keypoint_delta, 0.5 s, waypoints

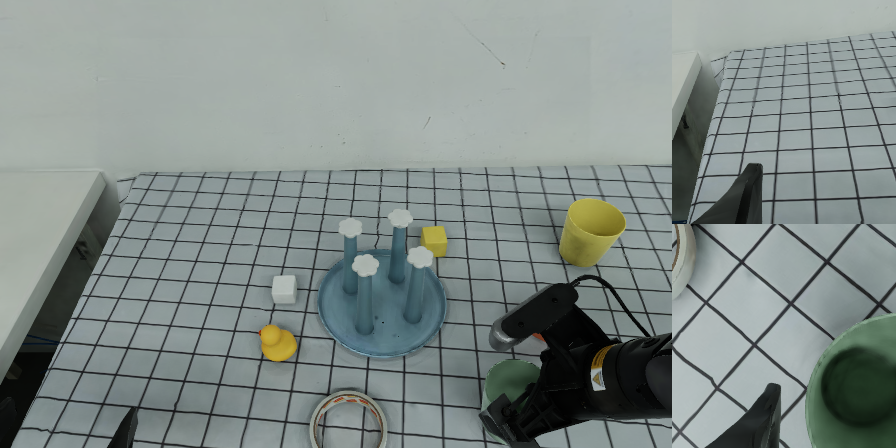R 182 501 219, -22 92 33, 83 0 56, 100. L -250 408 159, 2 31 95, 99 11 -6, 100. Camera 586, -3 73 68, 100 4 0

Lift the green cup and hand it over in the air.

R499514503502499504493500497
